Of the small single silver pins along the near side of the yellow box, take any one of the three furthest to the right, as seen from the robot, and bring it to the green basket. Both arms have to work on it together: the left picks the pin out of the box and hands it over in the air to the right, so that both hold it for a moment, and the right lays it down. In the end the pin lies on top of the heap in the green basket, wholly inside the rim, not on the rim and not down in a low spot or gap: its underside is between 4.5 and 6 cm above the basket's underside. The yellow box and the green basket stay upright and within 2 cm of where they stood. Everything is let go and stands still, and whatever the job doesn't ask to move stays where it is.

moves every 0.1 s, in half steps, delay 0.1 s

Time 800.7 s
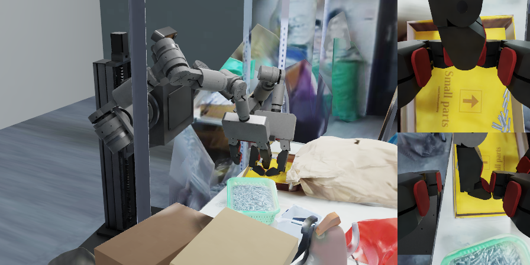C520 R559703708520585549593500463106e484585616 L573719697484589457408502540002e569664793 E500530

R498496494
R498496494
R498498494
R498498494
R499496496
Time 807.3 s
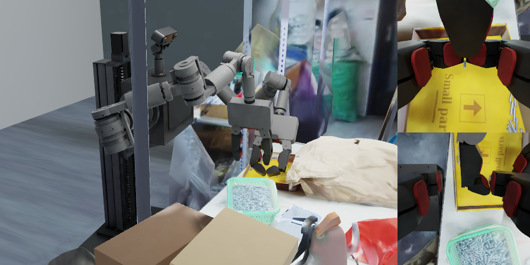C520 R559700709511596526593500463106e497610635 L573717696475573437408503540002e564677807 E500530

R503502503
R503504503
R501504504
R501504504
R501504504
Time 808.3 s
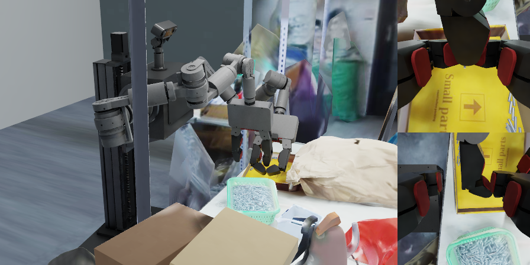C520 R559702710511596526593500464106e500611635 L573716696475573437408503540002e562674807 E500530

Re493516505 L500510500e512524498
Re493518505 L500514500e513528500
Re493518505 L500512500e515526501
Re493518505 L500508500e517524500
Re493518505 L500504500e518522502
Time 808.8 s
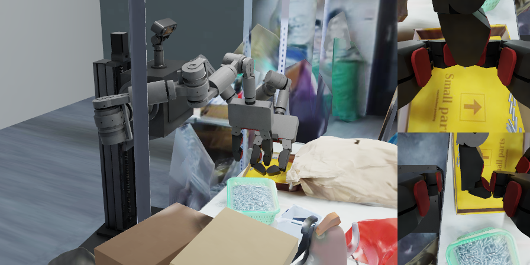C520 R560701711511596527593500463106e500610635 L573716697475573437408503540002e561673808 E500530

Re493518505 Le520520501
Re493518505 Le519520499
Re493518505 Le519520499
Re493518505 Le520518501
Re493518505 Le520518501
Re493518505 Le520518501
R501502504
R504504505
R504506505
R503504503
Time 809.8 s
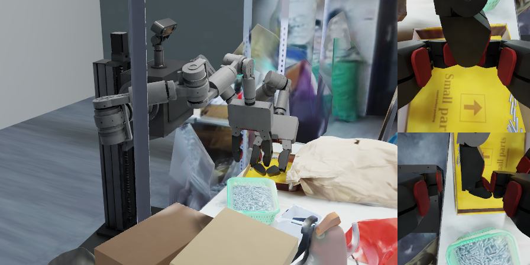C520 R560703711511596527593500463106e500611634 L573717696475573437408503540002e561673808 E500530

R502504506
R502502506 Le496494501
R501500504e500506500 Le502506499
R501500504e500504500 L500506500e500508500
R501502504e498510501 L498512501e500516500
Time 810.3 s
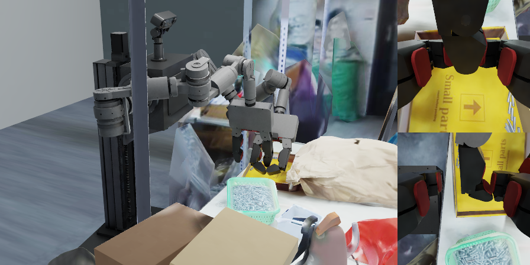C520 R560703712511596527593500463106e501609634 L573715696475573437408503540002e559669808 E500530

R501502504e500504500 L500512500e496508501
R503502503e502500499 L500510500e493500505
R503502503e502496499 L498508501e489492506
R501502504 L498508501e487488505
R501500504 L500508500e487484505
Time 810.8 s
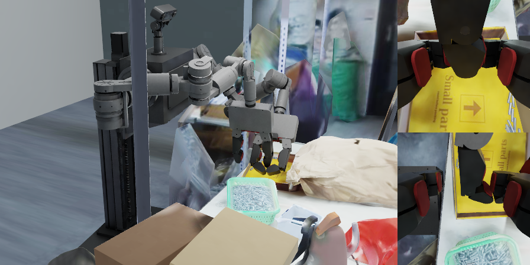C520 R561704713511596527593499464106e502608633 L573715696475573437408503540002e556664809 E500530

R501500504 L500510500
R501502504 L500512500
R501502504 L501514502
L498514501
L500514500e496512501
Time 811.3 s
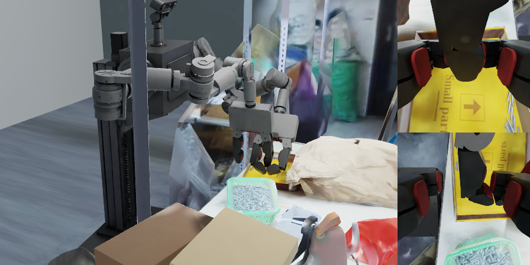C520 R561705714512595528593499463106e502607633 L573715696475573437408503540002e554660810 E500530

L500514500
L500510500
L500506500
Le503510503
hold
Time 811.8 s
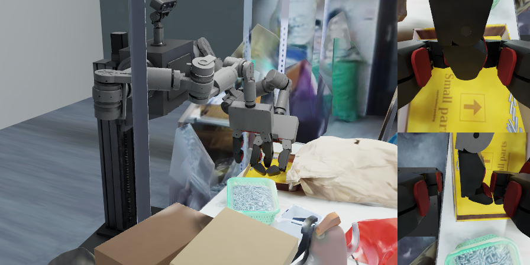C520 R561705714512595528593499463106e502607633 L573716697475573437408503540002e554660810 E500530

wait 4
R500500500500500500500 L497498499
L497496499
L499496498
L499494498
L499494496
L497496497
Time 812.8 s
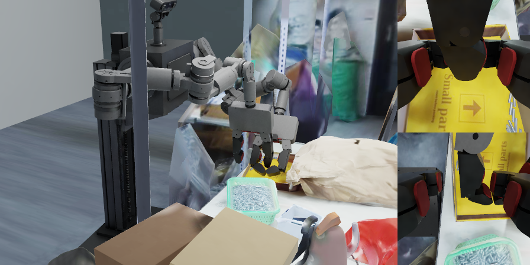C520 R561705714512595528593499463106e502607633 L573716696475573437408503540002e554660810 E500530

L497496499
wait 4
L499498498
L499496496
L499496496
L499496496
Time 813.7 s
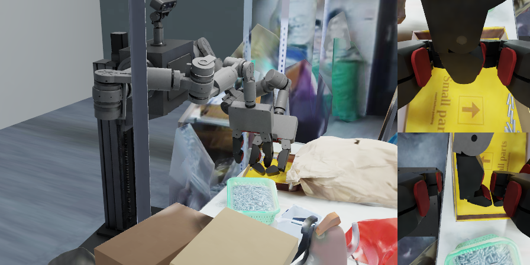C520 R561705714512595528593499463106e502607633 L572716696475573437408503540002e554660809 E500530

L499496496
hold
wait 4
L500498500
L502496499
L502496499
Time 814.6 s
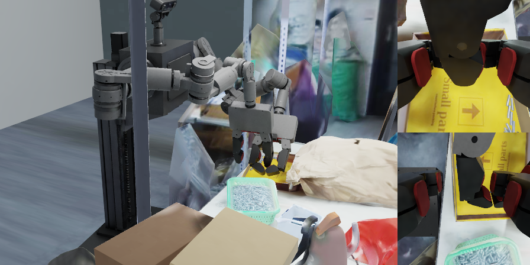C520 R561705714512595528593499463106e502607633 L572715695475573437408503540002e554660809 E500530

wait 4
L499498498
L499496498
hold
L499498498
hold
hold
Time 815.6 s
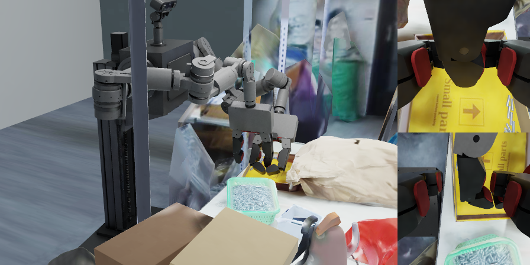C520 R561705714512595528593499463106e502607633 L572714695475573437408503540002e554660809 E500530

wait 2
R497490493
R494482483
R494484483
R494486483
R493482481
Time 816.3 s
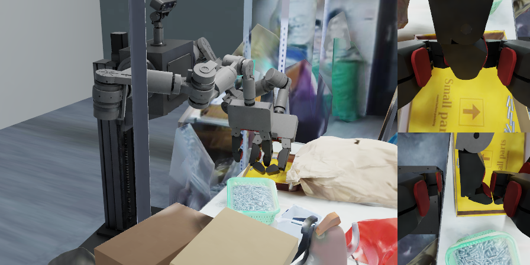C520 R559702711511595528593499464106e502611631 L572714695475573437408503540002e554660809 E500530

R496484482
R494484483
R491482482
R494486483
R499494492
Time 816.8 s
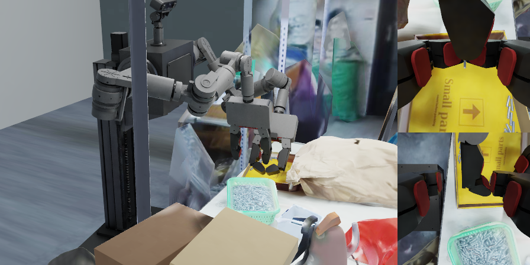C520 R558697707512595528593499464106e502616630 L572714695475573437408503540002e554660809 E500530

hold
hold
hold
R501504504
R504510509
R504512511
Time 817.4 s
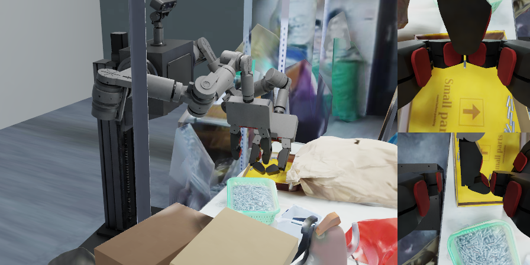C520 R558698707511596527593499463106e501617631 L572714695475573437408503540002e554660809 E500530

R504508509
R503508507
R503508507e496510517
R501508508e496512519
R501506508
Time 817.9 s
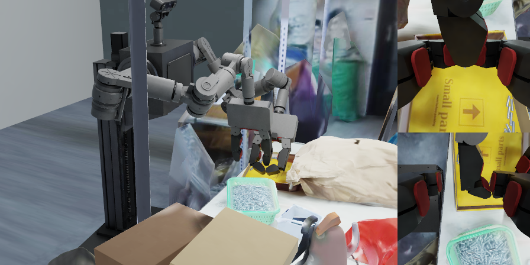C520 R559700709512595528593499463106e501618633 L572714695475573437408503540002e554660809 E500530

R502506506
R502506506
R501504504
R501504504
R501504504
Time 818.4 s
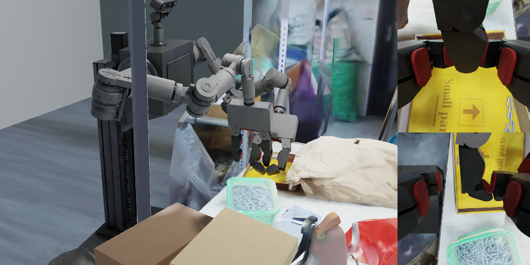C520 R559702710511595527593500463106e501619635 L572714695475573437408503540002e554660809 E500530

R501502504
R501502504
R500504504e497504510
R501504504e498502507
R501504504
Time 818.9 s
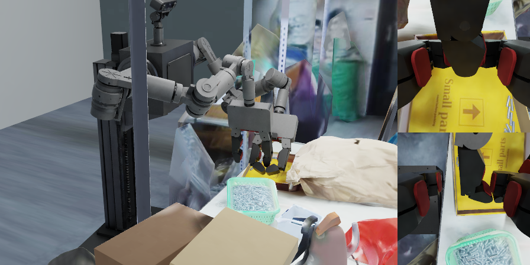C520 R560703711511595527593499463106e500619636 L572714695475573437408503540002e554660809 E500530

R501502504
R501502504
R501502504
R499504503
R499502503
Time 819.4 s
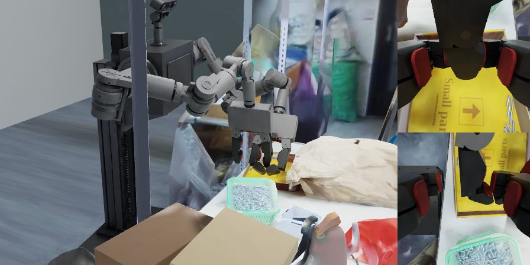C520 R560704712511595527593499464106e501618636 L572715695475574437408503540002e554660809 E500530

R501502502
hold
hold
hold
hold
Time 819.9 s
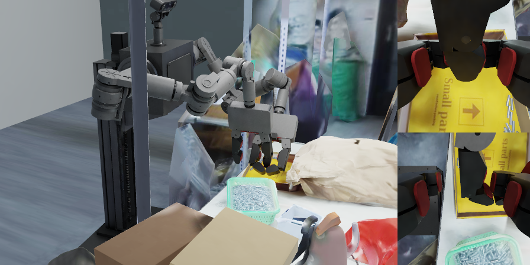C520 R560705712511595528593500464106e501618636 L572714695475574437408503540002e554660808 E500530

L497498499
L497496497
L499496496
L499498496
L499498496
L497496497
hold
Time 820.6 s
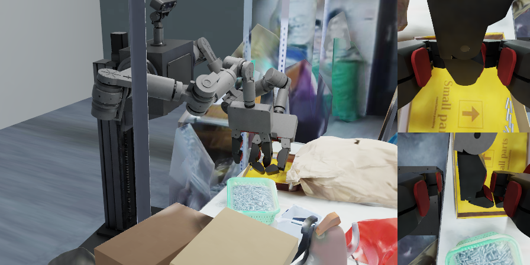C520 R560705712511595528593500463106e501617636 L571714694475573437408502540002e554660808 E500530

hold
hold
hold
hold
hold
L499498498
hold
hold
hold
hold
hold
L499498498
L499496498
L499496498
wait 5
L499498498
hold
L499498498
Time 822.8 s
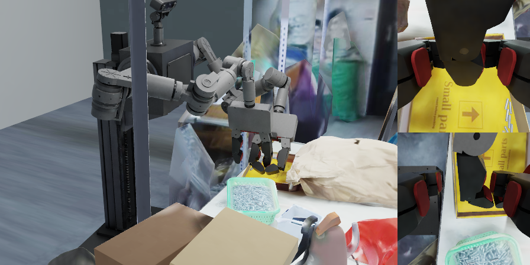C520 R560704712511596527593499463106e501617636 L571713693475574437408503540002e554660807 E500530

L499496498
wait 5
L499498498
hold
L499498498
hold
hold
hold
hold
R497492493
R494482485
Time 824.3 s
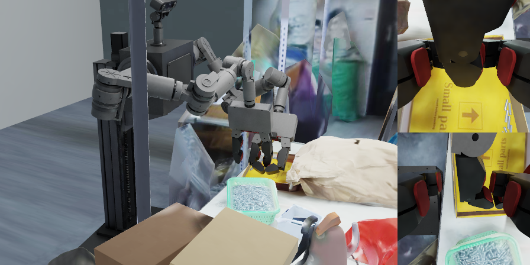C520 R560704712512596527593499463106e501617635 L571713693475574437408502540002e554659807 E500530

R494482483
R493482481
R492480479
R493482481
R493482481
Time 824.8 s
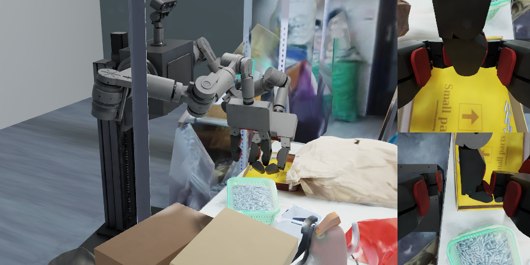C520 R558700707511595528593499464106e501618631 L571712692475573437408503540002e554659807 E500530

R493480481
R493482481
R496490489
R499496498
hold
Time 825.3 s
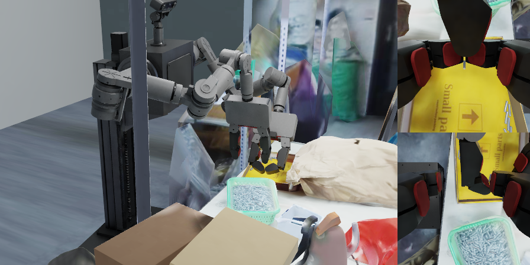C520 R557696704511595528593499464106e501618629 L571712692475573437408503540002e554659807 E500530

hold
R501506504
R504510509
R504510511
R504508511
R505508509
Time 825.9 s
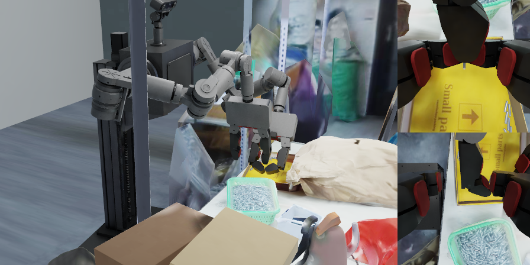C520 R557698706511595527593500463106e501619631 L571712692475573437408503540002e554659807 E500530

R505508507e496510518
R503506507e496512518
R501506508
R502506506
R502506506
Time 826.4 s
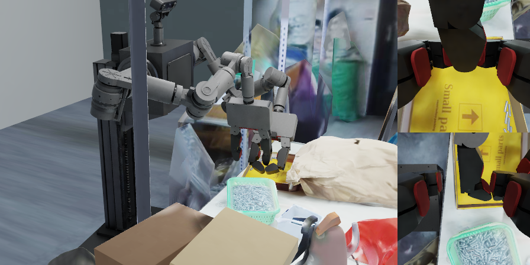C520 R558699707511595527593499463106e501620634 L571712692475573437408503540002e554659807 E500530

R502504506
R501502504
R501502504
R501502504
R501502504e496508512
